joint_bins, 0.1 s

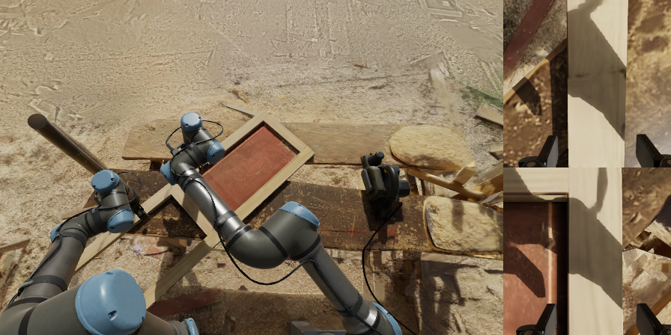R joints -49 -157 -27 -85 99 -92, 724 209 34, -11 15 -98, 73 69 2, 72. L joints -63 -108 -114 -49 91 -107, 520 426 32, -4 4 -100, 72 69 0, 71. Camera 224 -39 1081, 43 0 -90, -1 -100 0

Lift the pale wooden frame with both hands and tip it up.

128 127 129 128 128 128 210 128 127 128 129 128 128 209
